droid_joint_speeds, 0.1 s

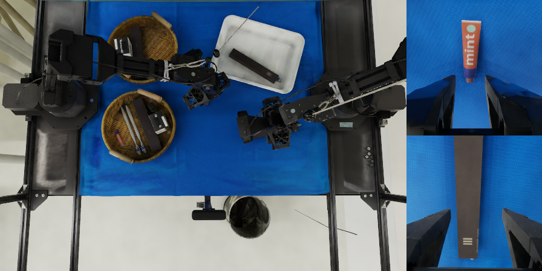R joints 21 -5 39 2 57 9, -100 -206 74, 0 -1 -100, 98 18 0, 46. L joints 1 30 -3 0 63 -122, 3 -1 33, 0 1 -100, 54 -84 -1, 25. Camera -235 11 958, 12 -1 -99, 0 -100 1

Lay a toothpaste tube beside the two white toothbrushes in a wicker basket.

[0.07, 0.15, 0.15, 0.00, -0.31, 0.07, 0.33, -0.04, 0.08, 0.01, 0.00, -0.06, 0.14, 0.63]
